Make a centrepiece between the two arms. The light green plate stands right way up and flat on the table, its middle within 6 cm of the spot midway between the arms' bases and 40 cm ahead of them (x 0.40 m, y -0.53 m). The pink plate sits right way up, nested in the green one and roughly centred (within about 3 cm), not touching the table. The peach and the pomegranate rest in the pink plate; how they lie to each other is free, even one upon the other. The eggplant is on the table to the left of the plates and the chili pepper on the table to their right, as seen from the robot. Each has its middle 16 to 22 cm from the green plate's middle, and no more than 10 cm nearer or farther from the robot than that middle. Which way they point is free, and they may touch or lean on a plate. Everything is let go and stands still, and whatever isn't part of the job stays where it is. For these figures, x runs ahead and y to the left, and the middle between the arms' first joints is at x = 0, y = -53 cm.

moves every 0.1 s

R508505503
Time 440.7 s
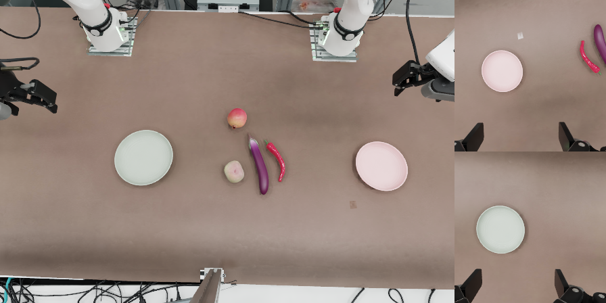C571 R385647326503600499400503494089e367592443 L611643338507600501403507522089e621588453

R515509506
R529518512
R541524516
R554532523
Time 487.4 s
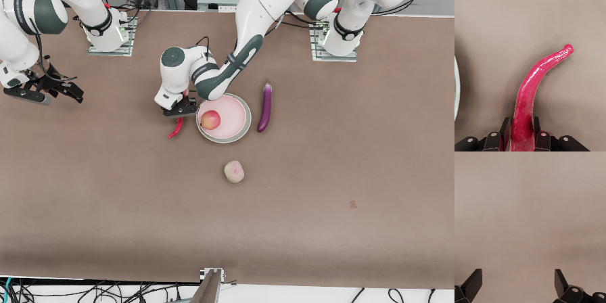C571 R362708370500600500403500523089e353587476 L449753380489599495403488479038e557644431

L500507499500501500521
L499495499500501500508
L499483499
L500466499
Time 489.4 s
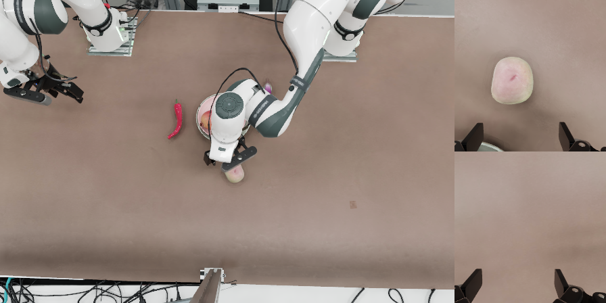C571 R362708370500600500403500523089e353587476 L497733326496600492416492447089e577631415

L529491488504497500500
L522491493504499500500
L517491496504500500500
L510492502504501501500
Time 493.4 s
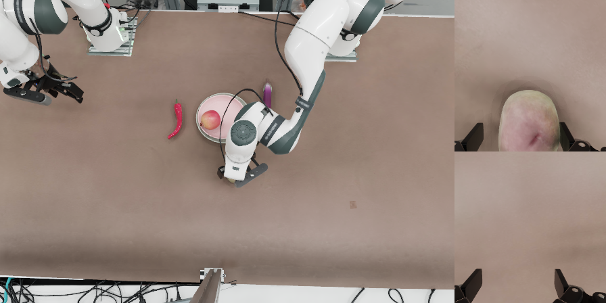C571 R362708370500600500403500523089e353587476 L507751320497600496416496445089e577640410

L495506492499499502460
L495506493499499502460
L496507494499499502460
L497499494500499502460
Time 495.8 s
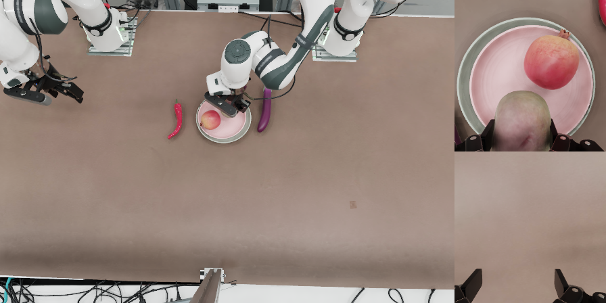C571 R362708370500600500403500523089e353587476 L502736380494600506418492557064e588606432

L502501503496504501490
L501498500496503501490
L500497500496503501490
L500497500496503501490
L500497500496503501490
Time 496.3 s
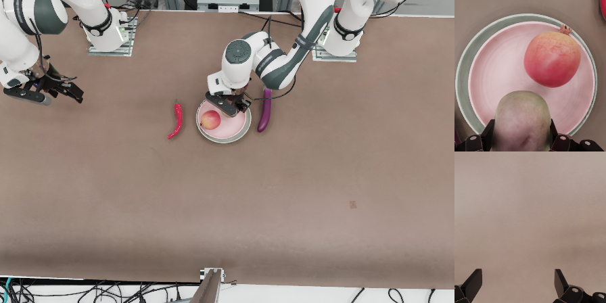C571 R362708370500600500403500523089e353587476 L502737380494600506419492558064e588606432

L500497500496503501490
L500496501497502501490
L501496501
L502497501
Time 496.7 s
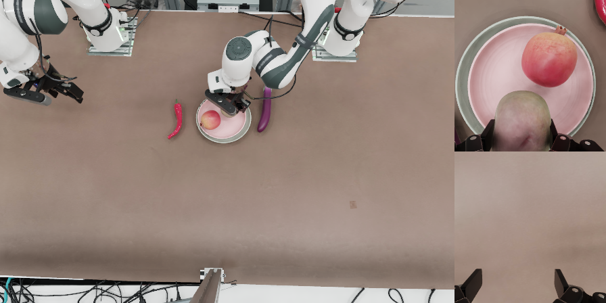C571 R362708370500600500403500523089e353587476 L502737381493600503420493560064e589605433

L501498500
hold
hold
hold
L499505498499501500490
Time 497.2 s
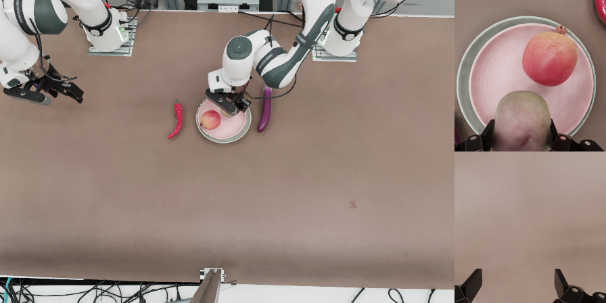C571 R362708370500600500403500523089e353587476 L502736381493600503421493560064e589605433

L499512497500503500490
L499520497500505500490
L497528497500508500490
L496533497501507500490
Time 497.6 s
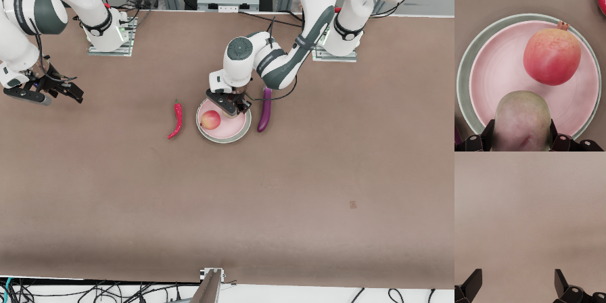C571 R362708370500600500403500523089e353587476 L504739380494600502423494564064e589606432

L494535497501505500490
L494530497
L494525496
L494517495
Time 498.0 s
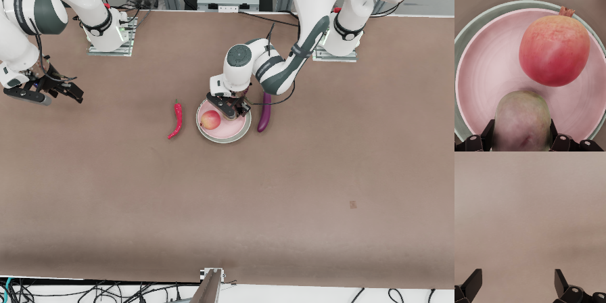C571 R362708370500600500403500523089e353587476 L504746381494600503425494566064e587609429

L494511494
L494508493501500500526
L494508493500500500526
L494508493501500500526
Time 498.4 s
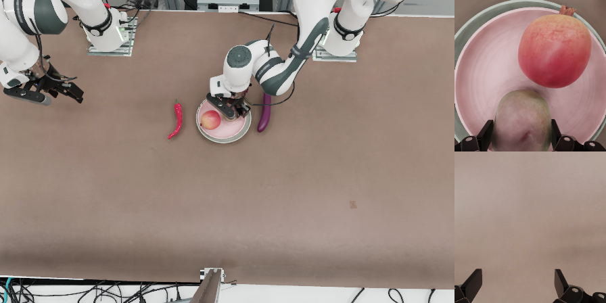C571 R362708370500600500403500523089e353587476 L503747381494600503425494566076e586609429

L495508494501500500520
L495498494501500500507
L495489494
L495471495
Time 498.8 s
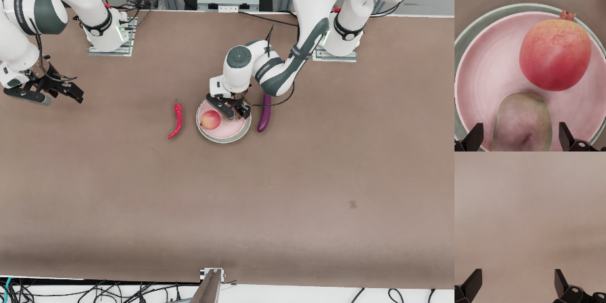C571 R362708370500600500403500523089e353587476 L503746380493600502425494566089e587609429

L497456497
L509439499
L520428500502499499500
L546434500502498499500
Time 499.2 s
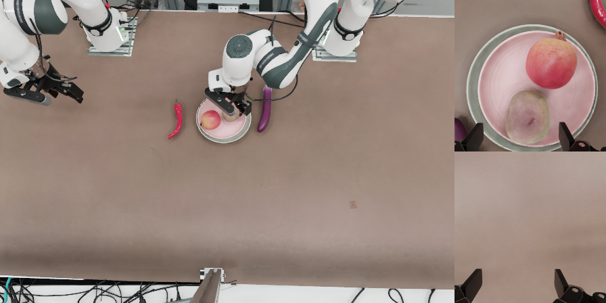C571 R362708370500600500403500523089e353587476 L504731377494600501425495566089e592603434

L568446500502497498500
L586463502502496498500
L595474504502496498500
L597479505502495499500
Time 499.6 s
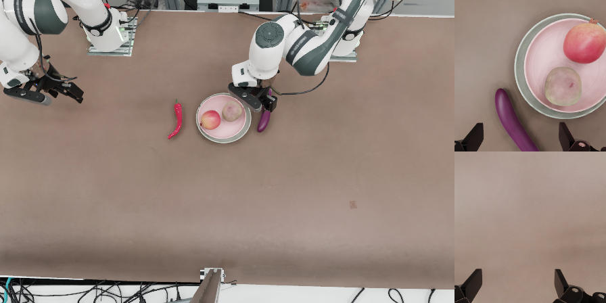C571 R362708370500600500403500523089e353587476 L527719373497600500423498564089e603594444

L596480504502495499500
L590479504502495499500
L585479504502496500500
L575479505502496500500
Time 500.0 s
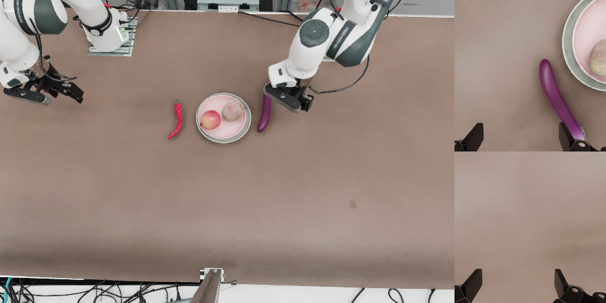C571 R362708370500600500403500523089e353587476 L555715371501600499420501560089e612589456

L567481505502497501500
L557482506502497502500
L550484506502498502500
L540486506502498502500
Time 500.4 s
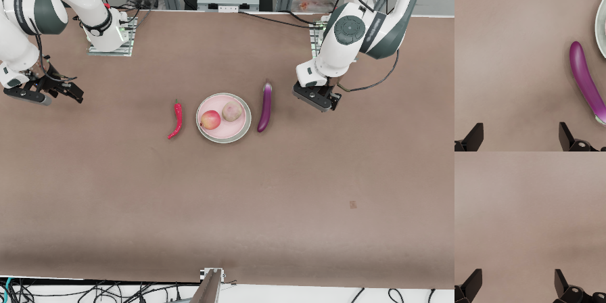C571 R362708370500600500403500523089e353587476 L574711370502600499419502558089e618587464

L533488506502498503500
L524489506502499503500
L518491506502500503500
L510492507502500503500
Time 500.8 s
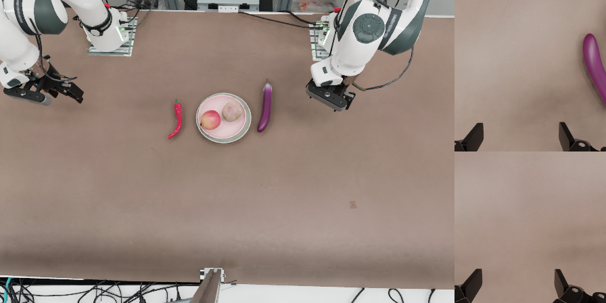C571 R362708370500600500403500523089e353587476 L582709369502600499418502557089e620587467

L503493507502500503500
L499494507502500502500
L498494507502500502500
L498495507502500502500
L498494506502500503500
L497494506502500503500
L497494506502500503500
L497494506502500503500
L497494506502500503500
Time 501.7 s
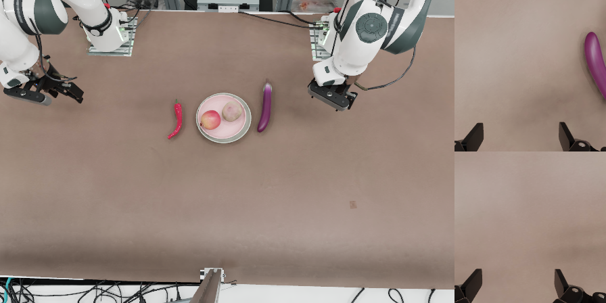C571 R362708370500600500403500523089e353587476 L583709369502600499418502557089e620587468

L497494506502500503500
L498495506
L498496504
L498498503
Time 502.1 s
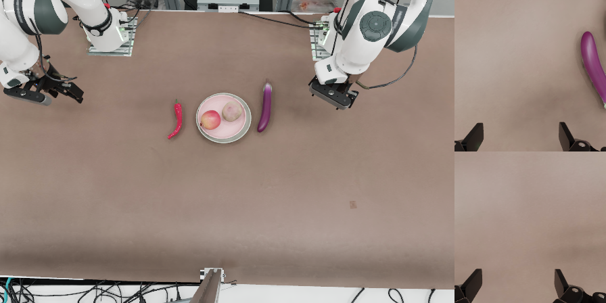C571 R362708370500600500403500523089e353587476 L583708370500600500418500557089e621587469

L498500502
L498501502
L498501502
L497501502
L497501502
L498501502
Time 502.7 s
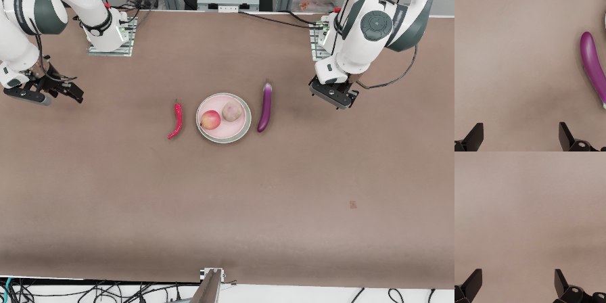C571 R362708370500600500403500523089e353587476 L583708370500600501418500557089e621587470

L498501502
L498501502
L498501502
L498500502
L498500501
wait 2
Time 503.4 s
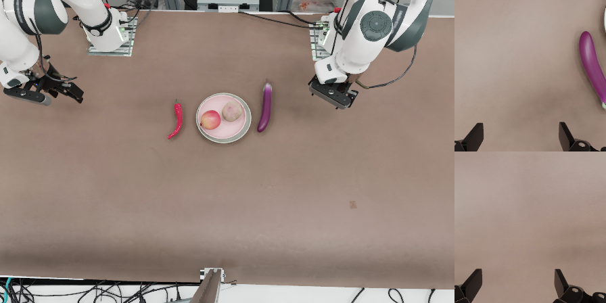C571 R362708370500600500403500523089e353587476 L583708371500600501418499557089e621587470

hold
hold
hold
hold
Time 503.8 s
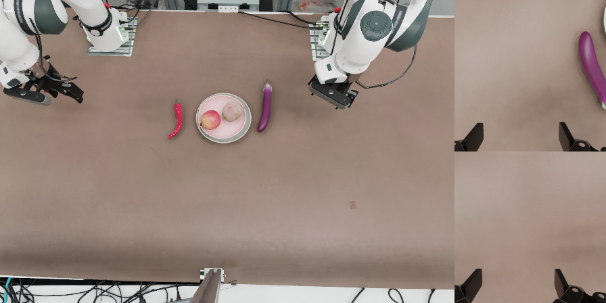C571 R362708370500600500403500523089e353587476 L583708371500600501418499557089e621587470

hold
hold
hold
hold
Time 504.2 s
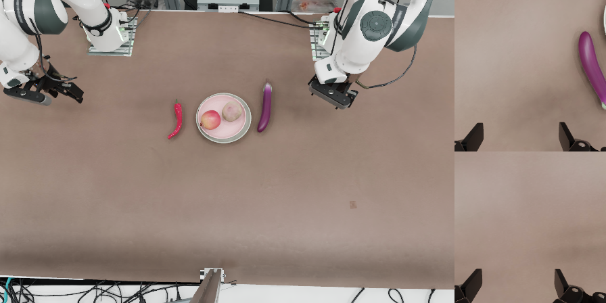C571 R362708370500600500403500523089e353587476 L583708371500600501418499557089e621587470

hold
hold
hold
hold
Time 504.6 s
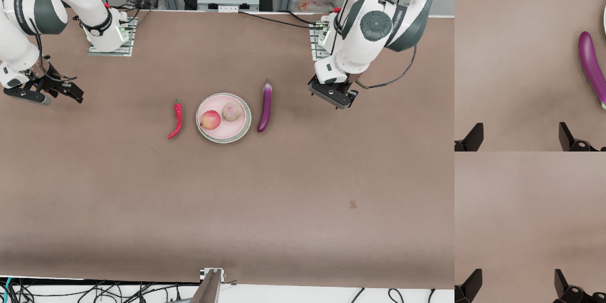C571 R362708370500600500403500523089e353587476 L583708371500600501418499557089e621587470

done
